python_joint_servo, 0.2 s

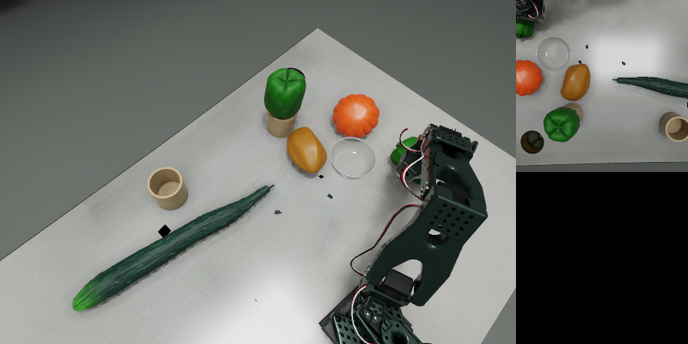R joints 67 32 -6 53 -25, 106 -252 27, 8 -18 -98, 8 98 -18, 72. Camera 74 139 553, 34 -30 -89, -64 -77 2
arm.servo_j([1.162, 0.553, -0.108, 0.918, -0.432])
arm.gripper.move(0.072)

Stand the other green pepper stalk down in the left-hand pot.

arm.servo_j([1.161, 0.546, -0.100, 0.917, -0.433])
arm.gripper.move(0.065)
